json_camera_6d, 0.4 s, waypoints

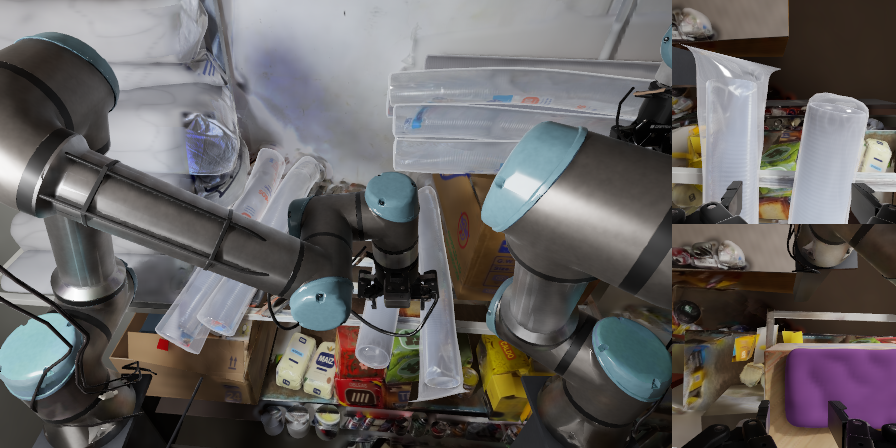R 565 -97 764, 1 76 65, -100 -2 4, 51. L 124 162 795, 14 67 73, -98 2 17, 88. Camera 771, -1 -76 -65
{"right": {"position": [0.565, -0.097, 0.764], "rotation": [-0.048, 0.648, -0.760, -0.999, -0.022, 0.043], "gripper": 0.051}, "left": {"position": [0.124, 0.162, 0.795], "rotation": [-0.104, 0.745, -0.658, -0.985, 0.016, 0.173], "gripper": 0.088}}

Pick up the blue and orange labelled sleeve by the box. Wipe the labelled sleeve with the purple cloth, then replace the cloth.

{"right": {"position": [0.565, -0.097, 0.764], "rotation": [-0.052, 0.646, -0.761, -0.999, -0.025, 0.047], "gripper": 0.051}, "left": {"position": [0.049, 0.203, 0.786], "rotation": [-0.103, 0.787, -0.608, -0.905, 0.179, 0.385], "gripper": 0.088}}
